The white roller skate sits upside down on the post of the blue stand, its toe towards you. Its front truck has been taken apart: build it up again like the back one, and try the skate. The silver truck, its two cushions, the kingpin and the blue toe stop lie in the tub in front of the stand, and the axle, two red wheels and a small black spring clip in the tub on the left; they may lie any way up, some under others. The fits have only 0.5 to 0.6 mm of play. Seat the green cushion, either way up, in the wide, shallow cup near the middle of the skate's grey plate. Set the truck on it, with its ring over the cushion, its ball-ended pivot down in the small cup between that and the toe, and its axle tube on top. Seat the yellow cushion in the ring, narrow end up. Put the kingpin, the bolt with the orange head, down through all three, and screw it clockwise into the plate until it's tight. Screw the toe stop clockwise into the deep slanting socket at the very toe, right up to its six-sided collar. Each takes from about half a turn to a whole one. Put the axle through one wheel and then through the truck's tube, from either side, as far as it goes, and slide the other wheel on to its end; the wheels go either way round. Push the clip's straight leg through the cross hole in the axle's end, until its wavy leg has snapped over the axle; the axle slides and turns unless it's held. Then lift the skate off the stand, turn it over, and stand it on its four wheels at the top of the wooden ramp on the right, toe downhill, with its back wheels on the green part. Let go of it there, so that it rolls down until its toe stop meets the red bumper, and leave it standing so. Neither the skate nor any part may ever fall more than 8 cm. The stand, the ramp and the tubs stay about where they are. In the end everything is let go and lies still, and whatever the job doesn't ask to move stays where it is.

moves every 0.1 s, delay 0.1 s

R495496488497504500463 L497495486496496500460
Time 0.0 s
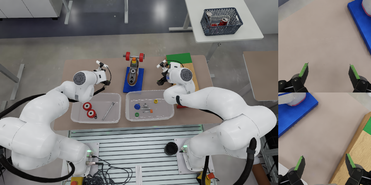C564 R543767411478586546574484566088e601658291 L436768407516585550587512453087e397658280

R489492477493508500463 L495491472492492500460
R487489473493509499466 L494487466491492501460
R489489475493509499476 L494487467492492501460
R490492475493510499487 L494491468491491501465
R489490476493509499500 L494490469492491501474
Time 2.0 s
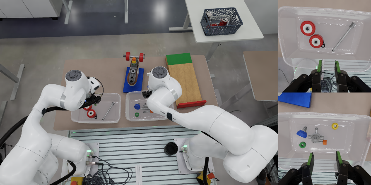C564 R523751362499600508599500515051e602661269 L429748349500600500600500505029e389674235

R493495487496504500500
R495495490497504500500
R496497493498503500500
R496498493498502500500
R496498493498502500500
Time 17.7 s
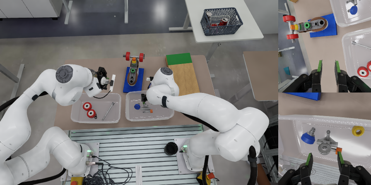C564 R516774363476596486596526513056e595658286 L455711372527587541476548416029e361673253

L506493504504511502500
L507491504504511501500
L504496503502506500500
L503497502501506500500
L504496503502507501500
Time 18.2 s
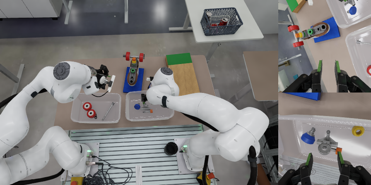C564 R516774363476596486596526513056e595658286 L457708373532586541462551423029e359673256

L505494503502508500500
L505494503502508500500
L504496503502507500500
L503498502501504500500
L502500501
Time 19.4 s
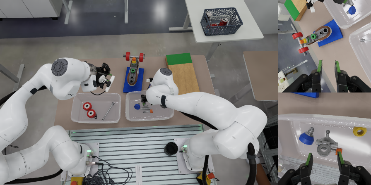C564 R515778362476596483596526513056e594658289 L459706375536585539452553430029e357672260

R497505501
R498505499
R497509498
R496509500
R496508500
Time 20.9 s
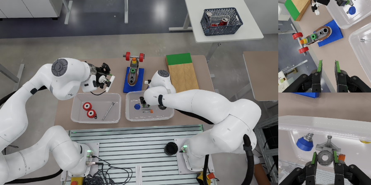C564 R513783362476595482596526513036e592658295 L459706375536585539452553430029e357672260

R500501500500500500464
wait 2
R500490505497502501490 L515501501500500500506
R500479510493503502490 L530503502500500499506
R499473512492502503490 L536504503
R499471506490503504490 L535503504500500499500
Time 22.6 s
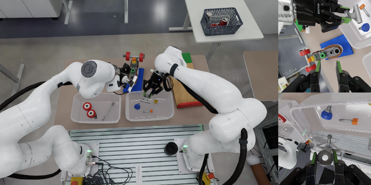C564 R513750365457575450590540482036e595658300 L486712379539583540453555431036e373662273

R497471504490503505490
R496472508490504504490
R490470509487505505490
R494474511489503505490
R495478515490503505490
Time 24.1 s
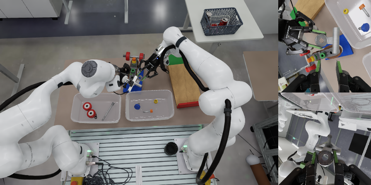C564 R500722382434531431575536445036e591664325 L486712379539583540453555431036e373662272

R498488505497501502490
R498489504497501502490
R498490504497501502490
R498490504497500502490
R498490504497500502490
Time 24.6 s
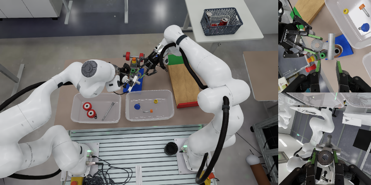C564 R499719385432526431573534441036e591666328 L486712379539583540453555431036e373662272

R499492502
R501494500
R502495499
R502495499
R501496499
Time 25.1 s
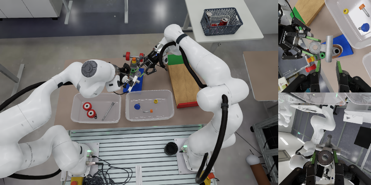C564 R498718386432524431572533440036e591666330 L486712379539583540453555431036e373662272

R500498499
hold
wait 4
L503505502
L506508504
L507509505501501500500
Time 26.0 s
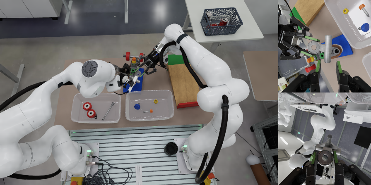C564 R498717386432523431572534440036e591666329 L487713379539583539453555431036e373662273

L504505503
L502504502
L502505502
L503507503
L503507503
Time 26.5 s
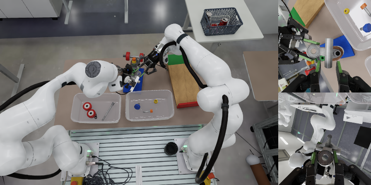C564 R498717386432523431572534440036e591666329 L489716381539583540452555432036e376661274

L502505502
L502502501
hold
L500500500500500499464
L500500500500500499464
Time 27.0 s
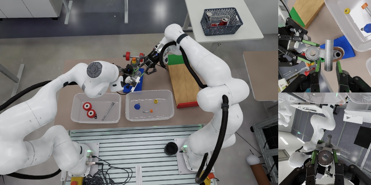C564 R498717386432523431572534440036e591666329 L490718382539583540452555432036e377661275

L500500500500500499468
L500500499500500500477
L500499499500500500481
L500499499500500500481
R499500500500500500516 L500500499500500500481
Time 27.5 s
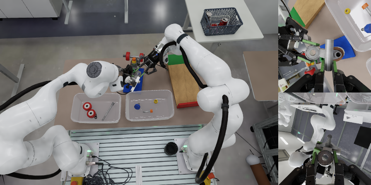C564 R498717386432523431572534440036e591666329 L490718382540583540453556432018e377661275

R500500501500500500516 L500500500
R500500501500500500516
R500501501501500500509
R511497510
R522494520
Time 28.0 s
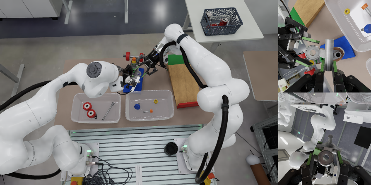C564 R499717386431523431572534440052e591666329 L490718382540583540453555432018e377661275

R524493520
R523499511504499494500
R522505503510499488500
R526504500513500486500
R526505497512500487500
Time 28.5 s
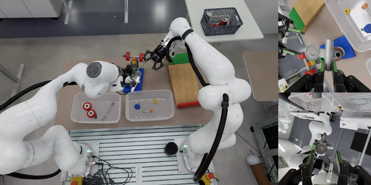C564 R510716393435537434576533443052e593666330 L490718382540583540453555432018e377661276

R523511496512500487500 L498506508494496501490
R522510496513500486500 L496513516488492501490
R523507496513500486500 L496516523485490502490
R524508496513500486500 L498515521486490502490
R524509497512500486500 L497514518486491502490
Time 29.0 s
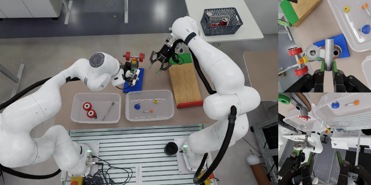C564 R521719392445562445582527450052e595661318 L487723387535588532460545420018e382659280

R524509496512500486500 L497514519486491502490
R523508496513500487500 L497515520485491502490
R523509496513500487500 L498515519485490502490
R524508496513500486500 L497514520486490501490
R524508497512500486500 L497514519486491501490
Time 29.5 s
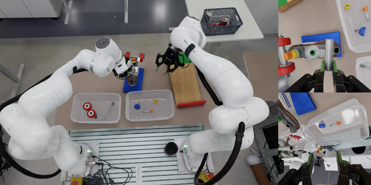C564 R535723392464586464588518456052e597658303 L484732398528595513477519405018e396658292

R523508497512500487500 L497520517487492501490
R521508497511500488500 L499522514489494501490
R515505498508500491500 L500518509494496500490
R514504498507500492500 L501506503
R516505499508500492500 L501498499
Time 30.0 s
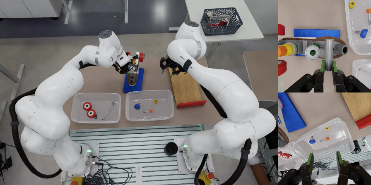C564 R544725391482597482591509458052e599658291 L482741405526597499489502401018e406660301

R516505498509500491500 L501498498
R509503497505500495500 L501500498
R508503500503500496500
R509503502503500496500
R509503500505500495500
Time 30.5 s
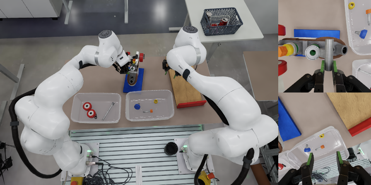C564 R550727391492599492591504459052e600658284 L482741405526596499489502401018e406660301

R508502497505501495500
R509502498504500495500
R509503500504500496500
R506502501503500497500
R504501499
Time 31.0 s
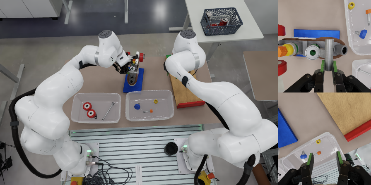C564 R553728390500600500591500459052e600659280 L482741405526596499489502401018e406660301

hold
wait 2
L501503500500500501490
L503507499501499502490
L502508500
L502508501
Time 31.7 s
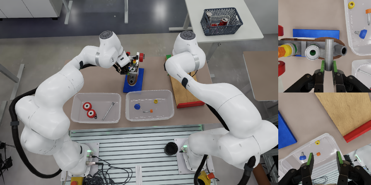C564 R554728390501600500591500459052e600659279 L483742404526597499489502401018e406660301

L499507502
L500508501
L500508501
L500506501
L500504501
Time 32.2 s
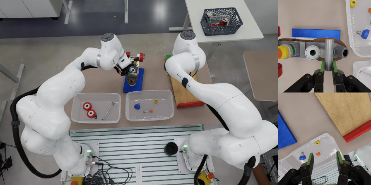C564 R554728390501600500591500459052e600659279 L483745404525597500490503401018e407660302

L500504501
L500504501
L500504501
L500504501
L500504501
L500504501
L500504501
R493512494 L500502501
R485523488 L500501500
R480529485 L500499500
R481528486 L500499500500500500514
R483527486 L500499500500500500514
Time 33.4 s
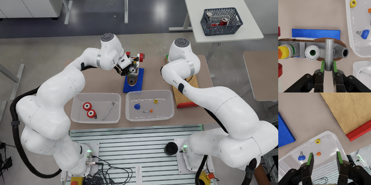C564 R549737385501600500591499460052e600659277 L483745404525597500490503401018e407660302

R482528487 L500500500500500500514
R482527486 L500500500500500500507
R482527486
R482527486
R483528487503499500500 L499497501
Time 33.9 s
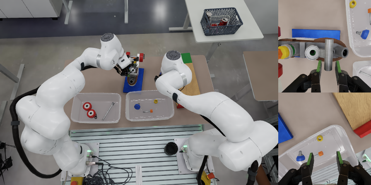C564 R541750378501600500591499460052e599660276 L483745404525597500490503401032e407660301

R483530489505497499500 L498493500
R484530489505497499500 L497490500
R489532492507497497500 L492481499
R493533496508495497500 L487475499
R494536496509495497500 L485471497500500502500
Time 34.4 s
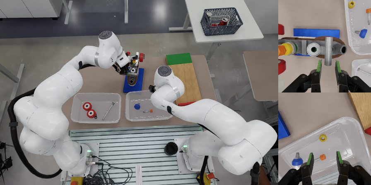C564 R534765372504599509594500465052e598660275 L481739404526597500490503401032e405660300

R496534498508496497500 L477485492500500504500
R498532501508496497500 L470498489500500506500
R499534502507496497500 L465503487501499506500
R499523502505497499500 L476500491501499503500
R498509501 L478500490501500503500
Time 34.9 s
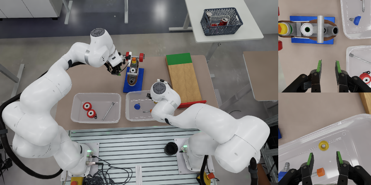C564 R533782371507597523596499473052e594660278 L468734399519598500490502401032e397659294

R499498501 L472503489500500505500
L464501486500500506500
L476498490500500503500
L478500491501500504500
L473503490501500505500
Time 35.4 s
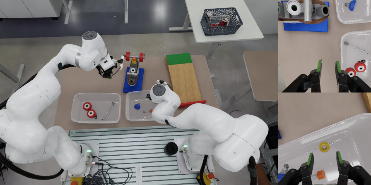C564 R533782372507597524596500474052e593659278 L455734393512599500489501401032e389658287

L466501486501500506500
L475499490500500503500
L483501493500500503500
L485502495500500503500
L482501494501500503500
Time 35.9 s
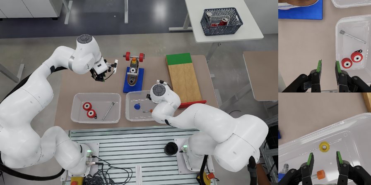C564 R533783371507597524596500474052e593659278 L443734388505600500489500401032e384659282

L485499494
L489500495500500502500
L491501497
L492500498500500502500
L492499498
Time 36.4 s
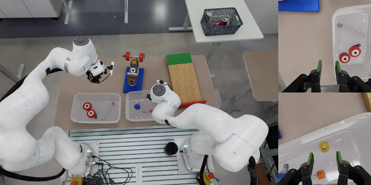C564 R533783371507597524596500474052e593659278 L437734385502600500489500401032e381660279

L492500497501500502500
L493500497
L495501498
L498500499
hold
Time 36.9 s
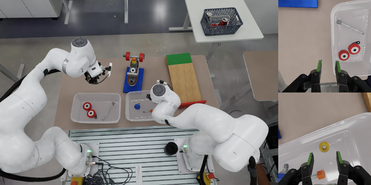C564 R533783371507597524596500474052e593659279 L434734384500600500490500401032e379660277

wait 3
R500508503496500500500
R501514505493500500500
R500516507492500500500
R499508506496500500500
R499505501
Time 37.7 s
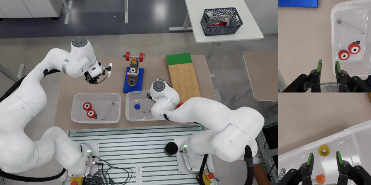C564 R533787373507598516596498474052e592658287 L434734384500600500489500401032e379660277

R501506500
R501509502
R500509503
R500508503
R500507502
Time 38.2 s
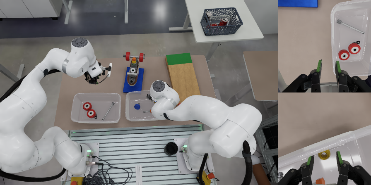C564 R533790373507598516596498474052e591658290 L434734384500600500489500401032e379660277

R500506502
R499504501
hold
R500500501500500500460
R500500501500500500460
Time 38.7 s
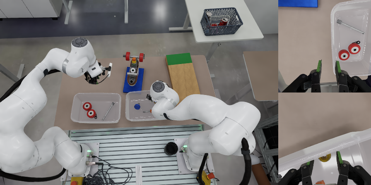C564 R533792374507598516596498474052e590658292 L434734384500600500489500401032e379660277

R500500501500500500460
R499500501500500500462
R500500501500500500471
R500501500500500500471
R500500500500500500471
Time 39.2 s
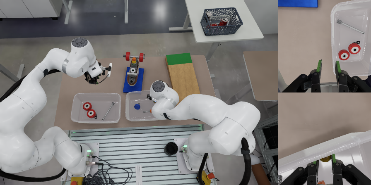C564 R533792374507598516596498474029e590658291 L434734384500600500489500401032e379660276

hold
R499485500 L487500495
R498470500 L475501490
R498467498 L473500489
R494470496 L477500490
R490472499 L479501491
R488464500 L475501490
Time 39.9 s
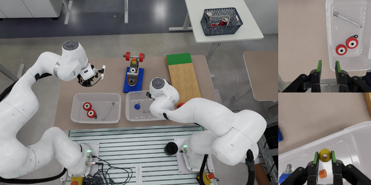C564 R531780374507598517596498474029e593659283 L424734379500600500490500401032e374662270

R488463498 L483499494
R489466497 L495500498
R489467499 L502501501
R489466499
R488465498
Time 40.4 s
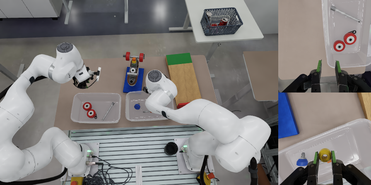C564 R525762374507598517596498474029e595660278 L419735377500600500489501401032e371664266

R488465498
R488465499
R488466500
R487467500
R485469506501499500490
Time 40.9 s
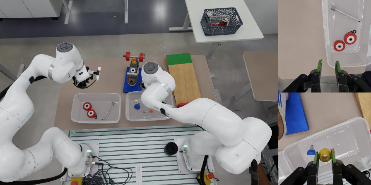C564 R519746374507598517596498474029e595660276 L419735377500600501490501401032e371664266

R482471512503499499490
R483475514504499499490
R482485520506498498490
R482493527508497498490
R481499530509496498490
